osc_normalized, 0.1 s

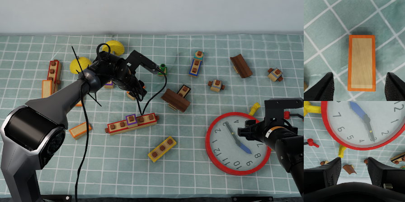R 234 -296 138, 52 -2 -85, -2 100 -4, 47. L 391 68 65, 22 -16 -96, -61 -79 -1, 47. Camera -7 -3 852, 40 0 -92, 1 -100 0

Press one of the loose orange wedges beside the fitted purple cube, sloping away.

[0.002, -0.001, -0.001, 0.008, -0.001, 0.000, 0.04, 0.000, 0.000, 0.000, 0.000, 0.000, 0.000, 0.04]
